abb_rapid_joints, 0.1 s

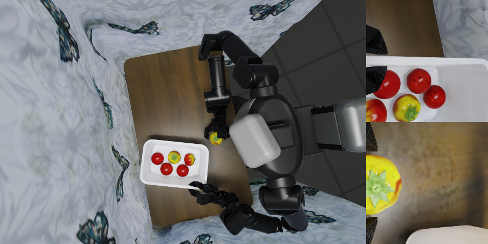R joints -30 -54 92 -134 -31 41 -9, 136 2 21, 11 60 -79, 98 -18 0, 89. L joints 28 41 13 -150 73 65 37, 334 216 168, 64 -19 -74, -29 -96 0, 15. Camera 321 -65 1444, -1 -5 -100, -98 18 0
T_ROB_R: MoveAbsJ [-29.5,-54.2,91.6,-134.1,-31.1,40.9,-8.9], vmax, fine, tool0;
T_ROB_R: g_MoveTo 89.3;
T_ROB_L: MoveAbsJ [28.3,41.0,13.0,-149.8,73.1,64.8,36.5], vmax, fine, tool0;
T_ROB_L: g_MoveTo 15.2;

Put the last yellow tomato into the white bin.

T_ROB_R: g_MoveTo 83.4;
T_ROB_L: g_MoveTo 8.8;
